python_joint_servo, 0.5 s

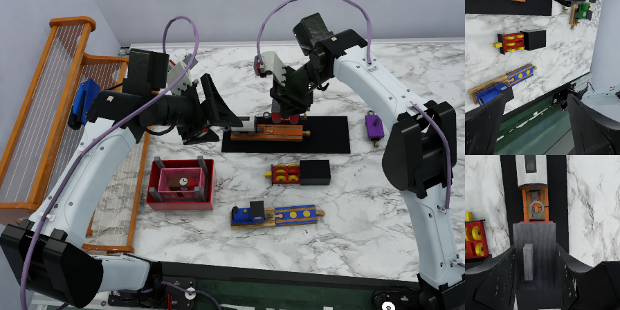R joints 28 132 127 -61 -32 -53, 429 8 119, 3 65 -76, 100 -4 0, 39. L joints -14 76 75 -49 31 -36, 285 127 243, 42 -63 -65, 2 -71 70, 70. Camera -128 5 865, 49 14 -86, 8 -99 -12
right.servo_j([0.493, 2.305, 2.223, -1.059, -0.566, -0.918])
right.gripper.move(0.039)
left.servo_j([-0.239, 1.329, 1.317, -0.851, 0.549, -0.634])
left.gripper.move(0.070)

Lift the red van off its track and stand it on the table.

right.servo_j([0.273, 2.240, 2.189, -0.955, -0.228, -0.441])
right.gripper.move(0.000)
